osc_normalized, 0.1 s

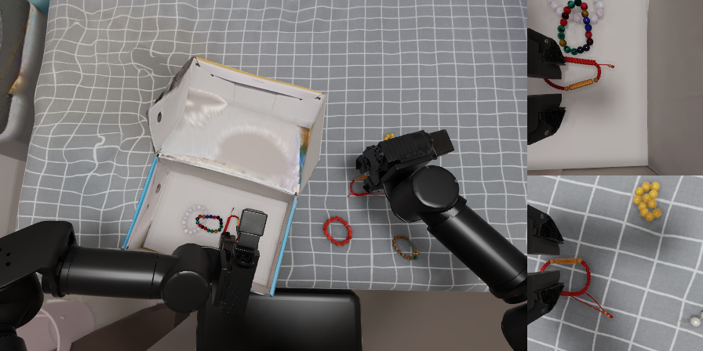R 469 -224 57, 0 0 -100, -96 -28 0, 19. L 302 105 60, 33 13 -94, -20 -96 -20, 18. Camera 304 2 868, 20 5 -98, 2 -100 -5

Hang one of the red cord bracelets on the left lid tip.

[0.006, 0.002, -0.028, -0.002, -0.003, -0.001, 0.56, 0.003, -0.002, -0.022, -0.004, 0.002, -0.004, 0.57]
